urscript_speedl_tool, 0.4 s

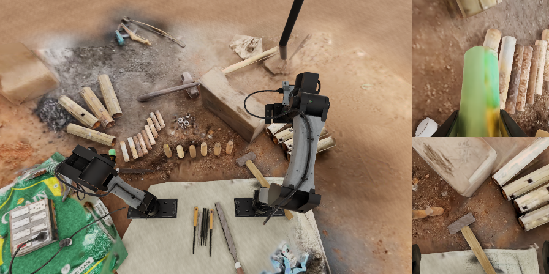R 272 662 430, 1 89 45, 100 0 -2, 98. L -462 971 386, 14 73 67, 62 -59 51, 31. Camera 1064, 0 89 46, 100 0 0

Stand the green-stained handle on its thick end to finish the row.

speedl(in_tool([0.000, 0.000, 0.000, 0.00, 0.00, 0.00]), a=5) # right
rq_move(0) # right
speedl(in_tool([-0.104, 0.134, 0.045, 0.09, -0.57, -1.16]), a=5) # left
rq_move(217) # left
